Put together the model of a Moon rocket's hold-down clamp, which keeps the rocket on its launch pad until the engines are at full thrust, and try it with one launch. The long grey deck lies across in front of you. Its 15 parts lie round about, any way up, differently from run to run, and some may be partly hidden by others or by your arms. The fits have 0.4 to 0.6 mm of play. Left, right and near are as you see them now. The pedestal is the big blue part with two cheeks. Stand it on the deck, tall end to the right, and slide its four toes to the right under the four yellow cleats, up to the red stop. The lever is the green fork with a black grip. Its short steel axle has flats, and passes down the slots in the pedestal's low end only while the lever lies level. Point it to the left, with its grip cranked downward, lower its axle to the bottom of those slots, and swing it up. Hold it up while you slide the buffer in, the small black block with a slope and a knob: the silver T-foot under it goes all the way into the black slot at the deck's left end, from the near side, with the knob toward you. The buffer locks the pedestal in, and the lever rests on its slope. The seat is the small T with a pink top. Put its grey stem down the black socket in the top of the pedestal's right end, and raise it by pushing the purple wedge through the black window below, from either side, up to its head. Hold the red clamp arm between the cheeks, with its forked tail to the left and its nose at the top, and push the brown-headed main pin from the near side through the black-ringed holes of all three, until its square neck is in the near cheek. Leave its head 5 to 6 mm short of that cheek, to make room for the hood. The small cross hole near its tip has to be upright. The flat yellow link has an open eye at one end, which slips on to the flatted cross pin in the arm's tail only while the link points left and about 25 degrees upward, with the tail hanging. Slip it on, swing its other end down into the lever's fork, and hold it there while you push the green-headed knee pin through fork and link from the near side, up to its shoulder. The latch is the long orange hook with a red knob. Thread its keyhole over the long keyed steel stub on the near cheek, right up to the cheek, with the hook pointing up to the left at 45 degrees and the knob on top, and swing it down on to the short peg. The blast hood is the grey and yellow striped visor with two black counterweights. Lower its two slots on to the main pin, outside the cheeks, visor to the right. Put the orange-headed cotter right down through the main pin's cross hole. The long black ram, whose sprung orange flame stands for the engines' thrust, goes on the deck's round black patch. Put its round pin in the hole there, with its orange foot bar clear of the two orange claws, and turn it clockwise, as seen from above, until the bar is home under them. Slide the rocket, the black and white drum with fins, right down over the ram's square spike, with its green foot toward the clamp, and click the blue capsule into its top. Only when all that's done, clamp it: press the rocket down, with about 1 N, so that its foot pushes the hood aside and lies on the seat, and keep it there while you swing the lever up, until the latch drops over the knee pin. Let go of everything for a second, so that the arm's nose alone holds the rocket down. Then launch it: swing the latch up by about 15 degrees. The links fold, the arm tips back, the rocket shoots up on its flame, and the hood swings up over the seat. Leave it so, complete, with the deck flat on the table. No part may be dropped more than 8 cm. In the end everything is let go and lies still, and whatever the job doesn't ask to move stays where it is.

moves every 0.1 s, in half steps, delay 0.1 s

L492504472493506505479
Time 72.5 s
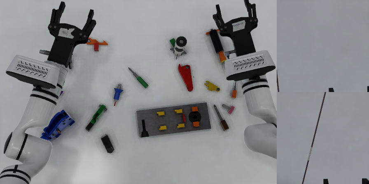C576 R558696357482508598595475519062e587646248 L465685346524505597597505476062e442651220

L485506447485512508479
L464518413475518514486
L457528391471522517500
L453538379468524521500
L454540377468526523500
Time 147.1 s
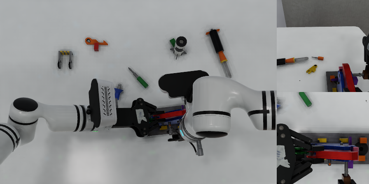C576 R530715276500600499599500515012e579614275 L517714288586549512514500401012e434633246

R500500500500500500490
R500500500
hold
hold
hold
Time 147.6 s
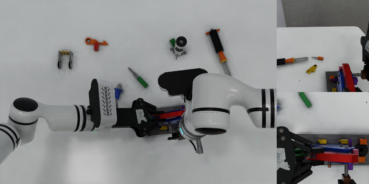C576 R530715276500600499599500515012e579614275 L517714288586549512514500401012e434633246

hold
L500500500500500500514
L500500500500500500508
L500500500500500500506
hold
R499500506
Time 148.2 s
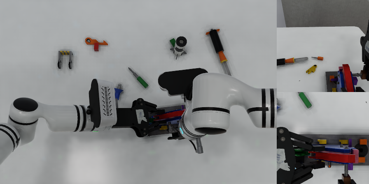C576 R530715277500600499599500515012e579614275 L517714288586549512514500401020e434633246

R498500510
R497500516
R497500518
R497500516
R497500516
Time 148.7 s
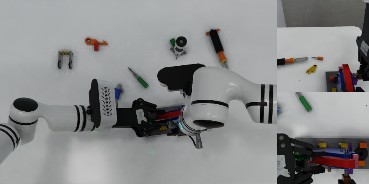C576 R529715279500600498599500515012e579614275 L517714288586549512514500401020e434633246

R498500512
R499500506
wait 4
R499500504
R499500506
R499500504
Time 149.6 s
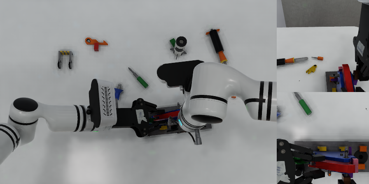C576 R529715281500600498599500515012e578614275 L517714288586549512514500401020e434633246

hold
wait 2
R500500502502500502514 L480490499
R500500502500500502508 L460478495
R500500502500500500506 L452476496
R501500496 L460480495
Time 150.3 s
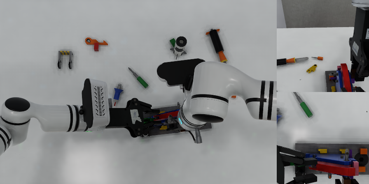C576 R529715282499600499599501515020e579613275 L513711287586549512514500401020e431631245

R499476496 L478490496
R500454498 L492496499
R511430516504510501540
R521416530508522499540
R545438560519544495531
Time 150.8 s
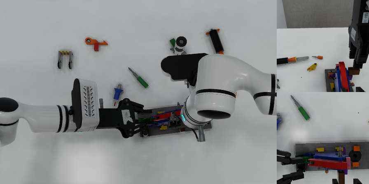C576 R530705283500600500600500509040e581609276 L509709286586549512514500401020e427629244

R559468581526562492511
R568520580524562492500
R561556571521556493500
R547574546513542494500
R531574532509528495500e490558484
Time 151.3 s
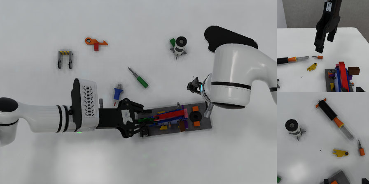C576 R544706302510598518592498460061e585607276 L509709286586549512514500401020e427629244

R519558517504520499500e492548487
R513544506502514500500
R507520507502506500500
R504508501
hold
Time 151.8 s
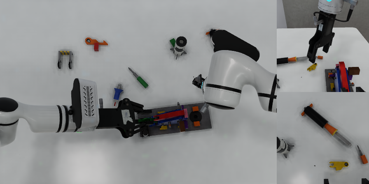C576 R548716306514597521586499449061e583615274 L509709286586549512514500401020e427629244

hold
hold
R510520512498500500495
R518538527498500500495
R527554533
R525562531
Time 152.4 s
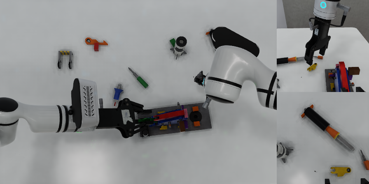C576 R550721310513597521586499450057e582618273 L509709287586549512514500401020e427629244

R519554519
R512542510
R506524503
R504512501
R502504500500500500460
